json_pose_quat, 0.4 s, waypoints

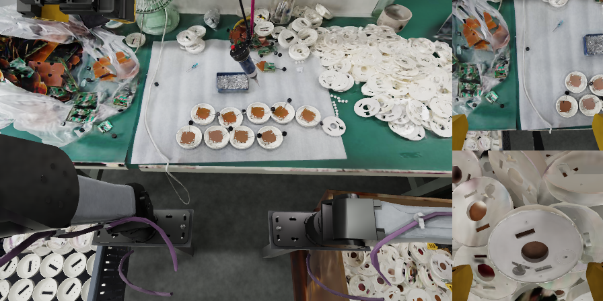R -57 -591 28, 0 5 -100, -98 -18 -1, 83. L 279 228 523, 48 -2 -88, -2 -100 1, 93. Camera -85 9 768, 45 1 -89, 2 -100 0
{"right": {"position": [-0.057, -0.591, 0.028], "rotation": [0.018, -0.768, 0.640, 0.015], "gripper": 0.083}, "left": {"position": [0.279, 0.228, 0.523], "rotation": [0.009, 0.969, -0.010, 0.246], "gripper": 0.093}}

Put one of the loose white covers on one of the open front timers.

{"right": {"position": [-0.002, -0.500, 0.191], "rotation": [0.004, -0.734, 0.679, 0.006]}}
